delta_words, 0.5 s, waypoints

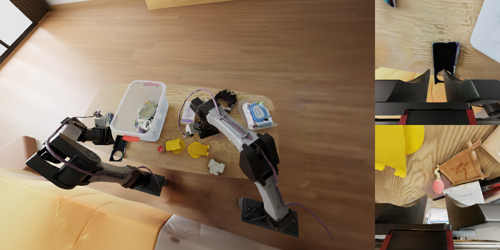R 67 678 271, 1 100 -1, -28 2 96, 48. L -529 669 225, 4 94 33, 100 -2 -8, 34. Camera 728, -10 90 42, 99 11 0

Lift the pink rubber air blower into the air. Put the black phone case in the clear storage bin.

R left 7 down 10 near 1 tipnear 1 tipright 1 close 1 L left 8 down 14 tipaway 0 close 1
